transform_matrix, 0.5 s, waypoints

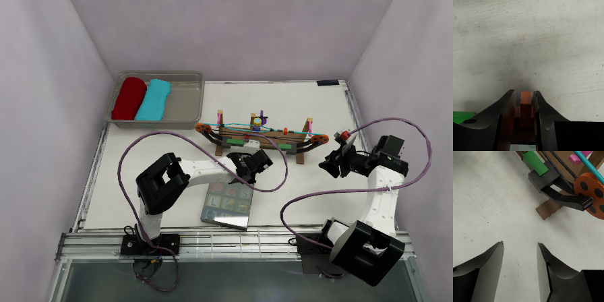R 236 -296 175, 61 61 -50, 71 -71 -1, 34. L 251 -33 34, 57 -10 -82, -19 -98 -1, 18. Camera -172 23 944, 51 2 -86, 0 -100 -2
right matrix: 0.358 0.705 0.612 0.236 0.350 -0.709 0.613 -0.296 0.866 -0.005 -0.501 0.175; gripper: 0.034
left matrix: 0.800 -0.186 0.570 0.251 -0.158 -0.983 -0.098 -0.033 0.578 -0.012 -0.816 0.034; gripper: 0.018

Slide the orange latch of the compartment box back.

right matrix: 0.358 0.705 0.612 0.236 0.351 -0.709 0.612 -0.297 0.865 -0.004 -0.501 0.175
left matrix: 0.801 -0.195 0.565 0.250 -0.159 -0.981 -0.113 -0.019 0.577 0.000 -0.817 0.044
